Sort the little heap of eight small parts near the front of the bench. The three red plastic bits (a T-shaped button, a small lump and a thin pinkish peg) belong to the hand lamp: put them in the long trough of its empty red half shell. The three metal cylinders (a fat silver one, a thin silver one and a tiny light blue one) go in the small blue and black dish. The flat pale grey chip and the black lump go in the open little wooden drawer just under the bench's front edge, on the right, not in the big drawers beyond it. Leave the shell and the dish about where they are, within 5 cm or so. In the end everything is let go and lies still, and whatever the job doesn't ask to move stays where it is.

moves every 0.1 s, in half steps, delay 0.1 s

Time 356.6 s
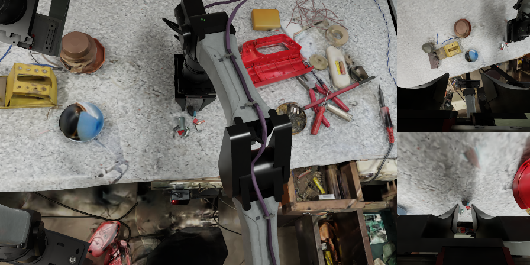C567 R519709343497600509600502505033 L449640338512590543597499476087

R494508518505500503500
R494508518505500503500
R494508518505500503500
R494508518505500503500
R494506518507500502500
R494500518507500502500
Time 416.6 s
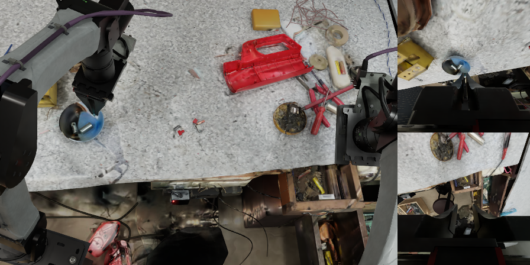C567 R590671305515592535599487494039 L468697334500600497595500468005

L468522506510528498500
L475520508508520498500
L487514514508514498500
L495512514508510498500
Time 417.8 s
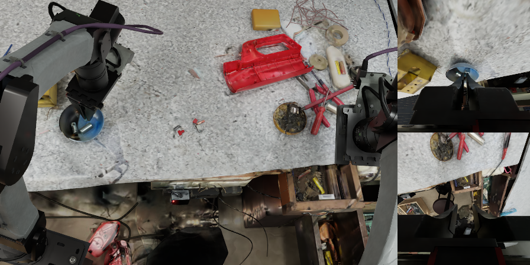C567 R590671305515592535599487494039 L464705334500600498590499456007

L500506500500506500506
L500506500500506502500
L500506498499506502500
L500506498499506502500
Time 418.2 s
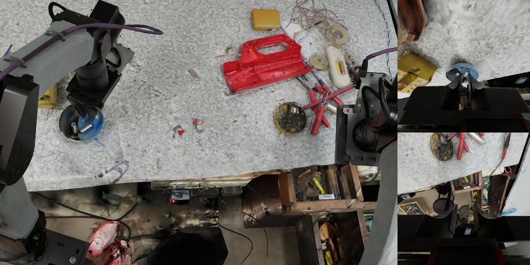C567 R590671305515592535599487494039 L464705334500600498590499456015

L500506498498506500500
L500506498498506500500
L500506498498506500500
L500506498499506502500
L500506498499506502500
L500506498
L500506498
L500506498
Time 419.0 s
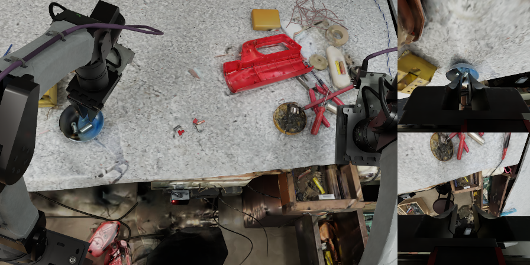C567 R590671305515592535599487494039 L464705334500600498589499455015

L500504500
hold
hold
hold
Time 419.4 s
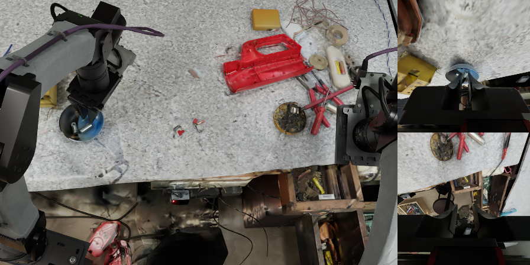C567 R590671305515592535599487494039 L464706334499600497589499454015

hold
R484502504498496500488 L500470502504500499500
R469502510494492501488 L499440504508500498500
R457504511490490502492 L499416504509500496500
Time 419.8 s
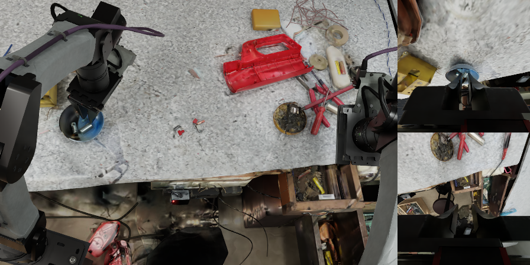C567 R589671306514592536599487495032 L464705334499600497589499454015

R443512520488492503500 L493400504512498497525
R437520530488494503500 L484394502516496496525
R431528536488494503500 L476400494514496499516
R429532536488496503500 L475410490513496501500
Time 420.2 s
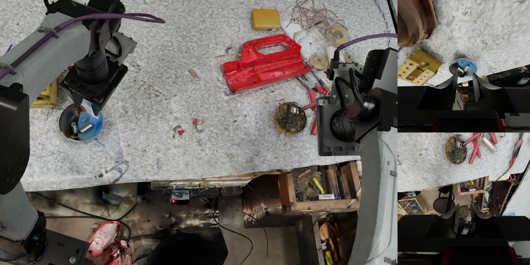C567 R579672310510593534599488503028 L464696336501600503588500453040

R431530536490498502500 L471416493513496501500
R431528538490498502500 L472420495513496501500
R453520528494500499500 L474434494511496501500
R450522525492500500500 L476436494513496501500
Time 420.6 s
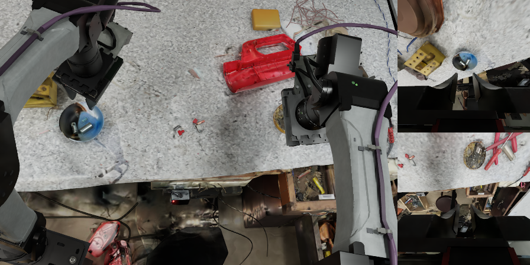C567 R567677315506595529599491510028 L463688336502600507588502453040

R444524524488500501500 L476436494515496501500
R429530528486496501500 L476430496516496500500
R422536527484496502500 L477428499518496498500
R423536523484496504500 L477430499518496498500
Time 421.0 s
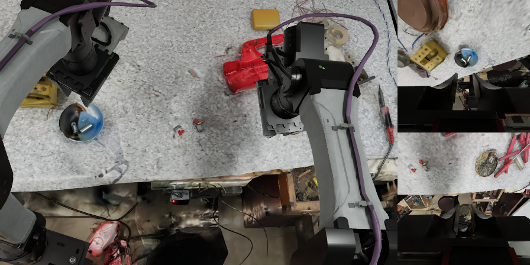C567 R556681320504596527599492515028 L461683335503599511589503454040

R426532525484496504500 L479436497516496498500
R444524516486498503500 L481446497514498499500
R440526515486498503500 L484446500516498498500
R435530514484496504500 L483444506520496497500
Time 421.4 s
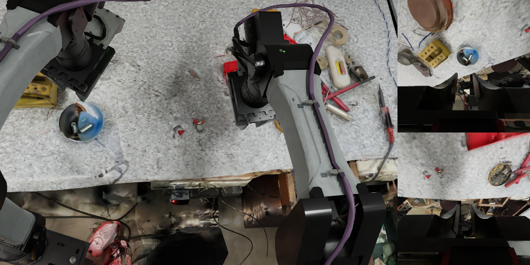C567 R545685326501597523598494519028 L460678336504599516588504454040

R423536521483494504500 L484440510524496496500
R441532510483496504500 L486444510522496497500
R444538506482496502500 L486450510524496496500
R441540504480496503500 L486456512524496496500
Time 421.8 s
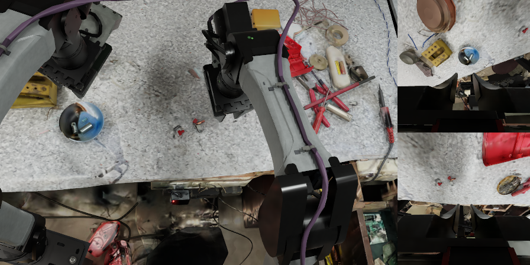C567 R535689330499598520597496524028 L460675336505598520588505454040

R431546511483494504500 L486458512524496496500
R435560514483488504500 L484458512526496496500
R451566510485486506500 L487460514528496495500
R467556510487488505500 L486464512526496496500
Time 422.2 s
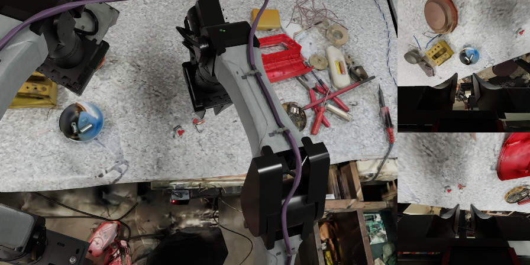C567 R525695334497599516596498529028 L459672336506596526588506454040

R484552500489492505500 L487464514526496496500
R489546497493492504500 L487466515524496496500
R491544490492494502500 L487466515524494496500
R494546485490494502500 L489468515522494497500
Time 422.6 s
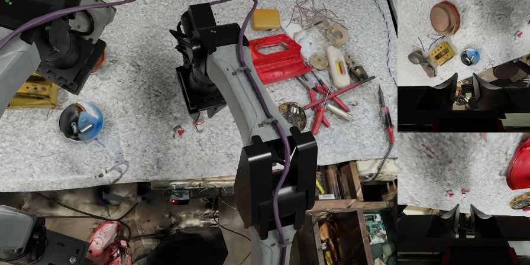C567 R524701334496599512595500531028 L458670336508595531589508454040

R495538489492496500500 L492476510518496498500
R496530491494498499500 L494484508512496499500
R496526493494500499500 L497492505508498498500
R498526490494500499500 L499494504506498499500
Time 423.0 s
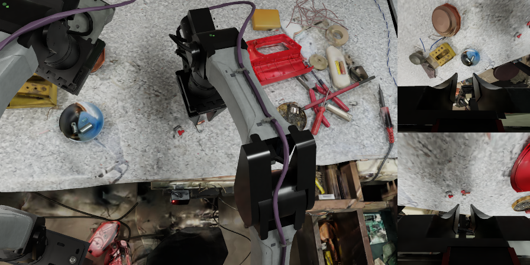C567 R524703334495599511595501531028 L458669336508594533589508454040

R498524490493500498500 L501498504502500500500
R498524490493502498500 L501500504
R496522491494500499500 L499498504
R496522491494500499500 L499496504
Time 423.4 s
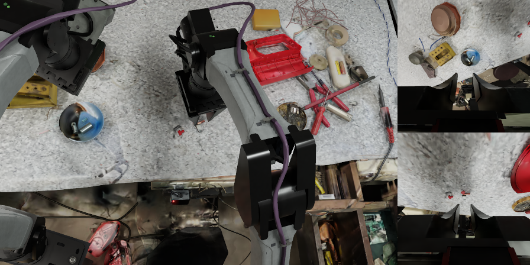C567 R524703334495599511595501531028 L458670336508594532589508454040

R496522491493500498500 L499496504
R498522490493500498500 L499496504
R496522491494500499500 L499496504
R498522490494500499500 L499496504
R498522490494500499500 L499496504
R498522490493500498500 L499496504
R498520492494500499500 L499496504
R498520492494500499500 L499494506
R498520492494500499500 L499494506
R496520493494500499500 L499494504
R496520493494500499500 L501494504
R496520493494500499500 L501494504
R498520492494500499500 L499494504
R498520492494500499500 L499494504
R496518493494500499500 L499494504
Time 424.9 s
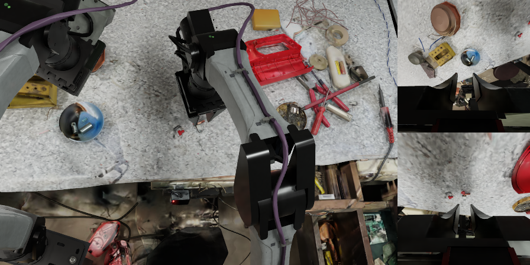C567 R524704334496599511595501531028 L458670336508594532589508454040

R496516493 L501494504
R496514493 L501494504
R496514493 L501494504
R496512493 L499494504
R497512495 L499494502
R499512494 L499494502
R499512494 L501494504
R499512494 L501494504
R497512495 L500494502
R497512495 L499494502
R499510494 L499494504
R497506495 L499494504
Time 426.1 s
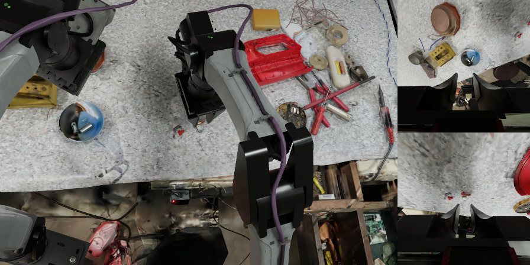C567 R524705333496599510595501531028 L458670336508594532589508454040

R497506495 L500494502
R499506494 L500494502
R499506494 L500494502
R499506494 L499494502
R497506495 L499494504
R499506494 L499494502
R499506496 L500494502
R499506496 L500494502
R499506496 L500494502
R498518492495502497500 L499494502
R497528488491502498500 L499494502
R499536486489502497500 L499494502
R501540485489500497500 L500494502
R501538487489500497500 L500496502
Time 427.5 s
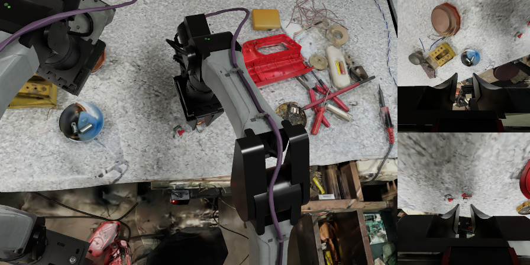C567 R524708332497600507595501531028 L458670337508594532589508454040

R501534489491500498500 L500496502
R500532492491500498500 L500496502
R500530492491500498500 L500496500
R499512496496500499495 L500496500
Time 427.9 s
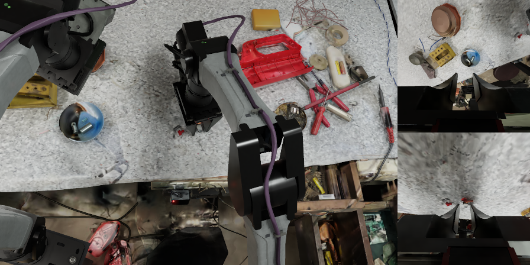C567 R524712331498600503595501531028 L458670337508594533589508454040

R498502499500500500495 L500496500
R498502499500500500495 L500496500
R498502499500500500495 L498496500
R498502499500500500495 L498496500
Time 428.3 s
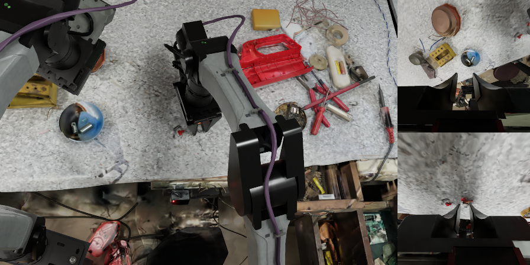C567 R524712331498600503595501531022 L458670337508594533589508454040

R498502499498500500495 L498496500
R497502497498500500495 L500496500
R500502498500500500495 L500496500
R498502499498500500495 L500496500
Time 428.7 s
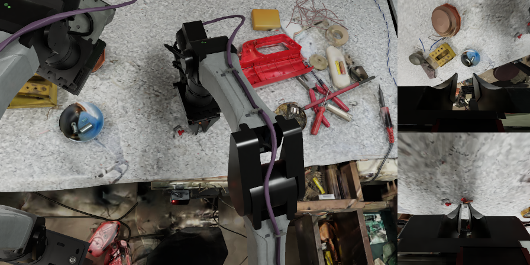C567 R524712331499600503595500531016 L458670337508594533589508454040

R497502497498500500495 L500496500
R497502497498500500495
R497502497498500500495
R497502497498500500495
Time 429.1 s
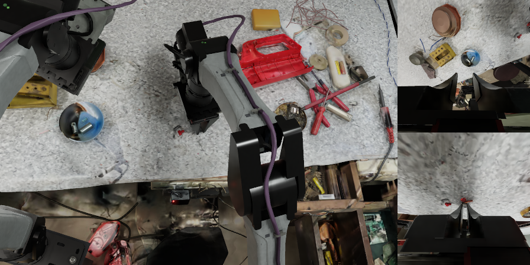C567 R524712331499600503595500531010 L458670337508594533589508454040

R497502497498500500495
R497502497498500500495
R497502497498500500508
R497484497
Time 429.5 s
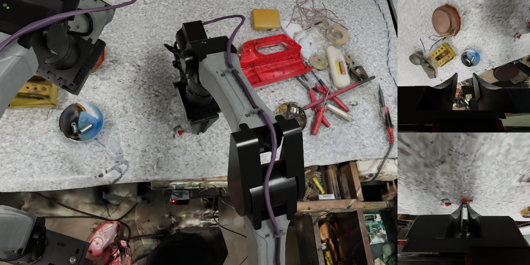C567 R524712331499600503595500531009 L458670337508594533589508454040

R499464494496500499500
R499444494
R501428494494500499500
R505432486491502498500
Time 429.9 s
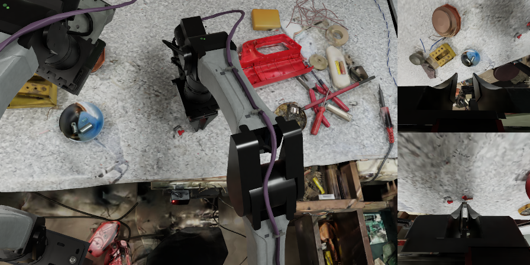C567 R523709332499600504595500531010 L458670337508594533589508454040

R510438481489502499500
R511464479489502497500
R510486481491500498500
R508498484491500498500
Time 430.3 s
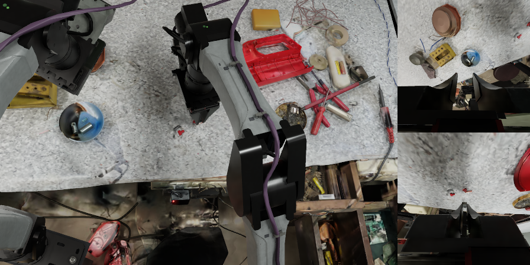C567 R523702332498600504595501531010 L458670337508594533589508454040

R507498488493500498500
R509498487493500498500
R509498487493500498500
R509498487493500498500
R509498487493500498500
R509498487493500498500
R507498488493500498500
R508498490
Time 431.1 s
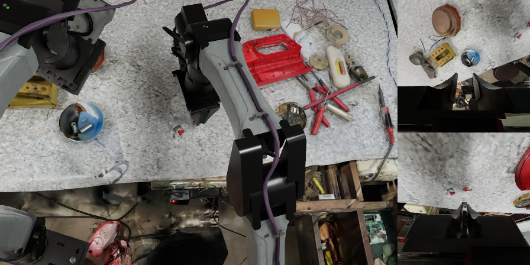C567 R523702332499600502595501531010 L458670337508594533589508454040

R505498495
R504496499
R504496499
R504496501
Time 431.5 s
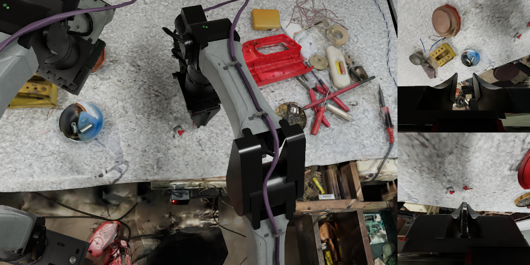C567 R523702330499600500595501531010 L458670337508594533589508454040

R504496501
R504496501
R504496501
R504496501
R504496501
R502496501
R502496501
R502496501
R503496503
R503496503
R529480501516502504500
R557462496527502508500
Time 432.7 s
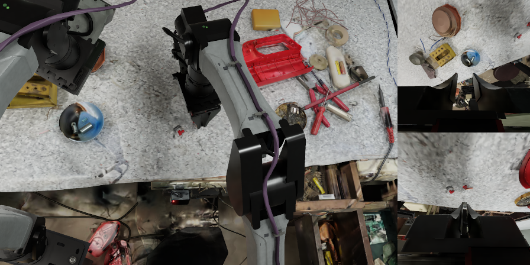C567 R524702330499600499595501531010 L458670337508594533589508454040

R578460489533502510500
R584446508545502514500
R573454521548502513500
R568470518544498512500
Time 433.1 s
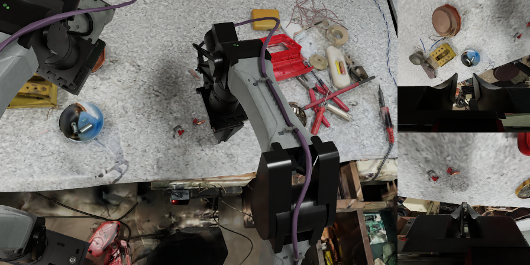C567 R536700322498600503596501527010 L458670337508594533589508454040

R569480514541496508500
R577480510541496506500
R555474522536496505500
R555470523538496505500
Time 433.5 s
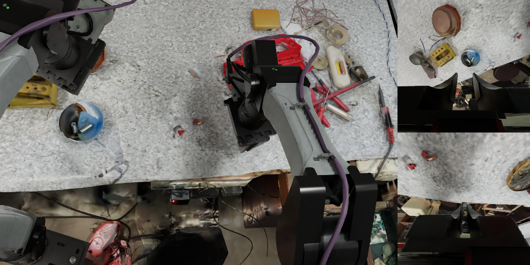C567 R548701317495599511597502525010 L458670337508594533589508454040

R561474520538496505500
R578478506538498503500
R563474513535498502500
R562470518537496501500
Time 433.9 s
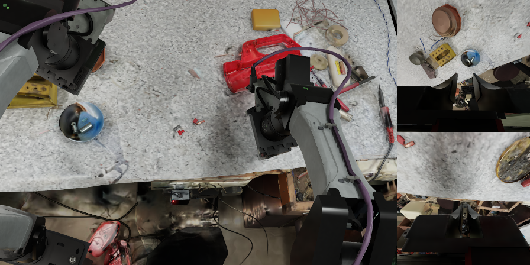C567 R558701313493598518597503523010 L458670337508594533589508454040

R566472517539494501500
R578474506539494501500
R565472513534496498500
R563474515536494495500
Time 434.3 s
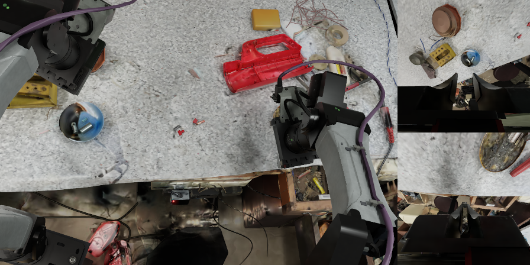C567 R569701310491596525598503521010 L458670337508594533589508454040

R569478514536494495500
R581480503536494497500
R571476511534496496500
R558496517535494493500
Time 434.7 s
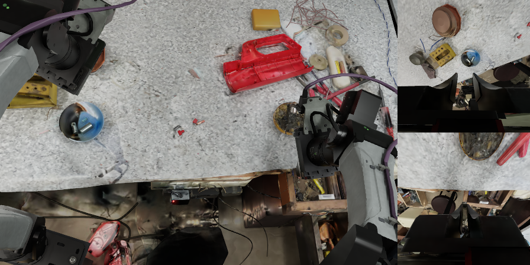C567 R579702306490594531598504519010 L458670337508594533589508454040

R552518518533492494500
R557536513534494496500
R557522521533496494500
R543534531529494493500
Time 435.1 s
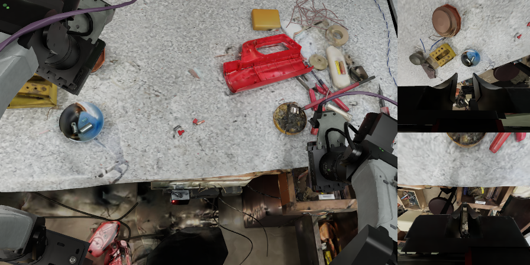C567 R586707303489592537598505519010 L458670337508594533589508454040

R526552537525492494500
R518568531521494495500
R521560528519496495500
R525542535522498490500
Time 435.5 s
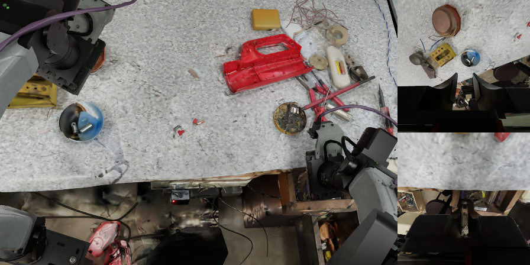C567 R586718302486591539598507520010 L458670337508594533589508454040

R527530541524498490500
R524524537522498490500
R521518534520498491500
R522512530518498491500
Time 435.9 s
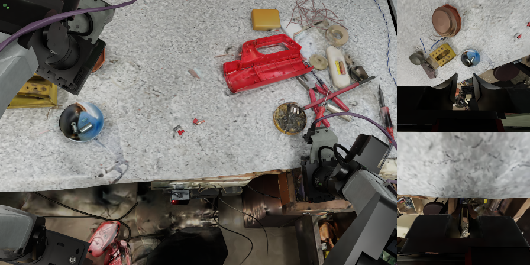C567 R587725303486590540598506521010 L458670337508594533589508454040

R519510528518498491500
R519510526517498492500
R516510525517498492500
R511504520513500495500
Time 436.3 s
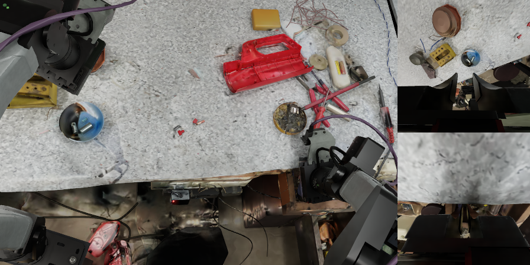C567 R588728303487590541598505521010 L458670337508594534589508454040

R506500517509500496500
R506496515509502496500
R506496515509502496514
R508494515509502494509
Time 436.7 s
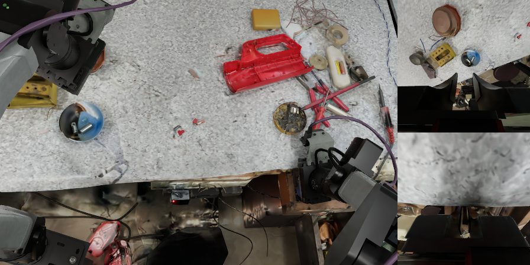C567 R588729303487590541598505521011 L458670337508594534589508454040

R510494514509502494505
R510494514509502494500
R510494514509502494500
R510494514509502494500
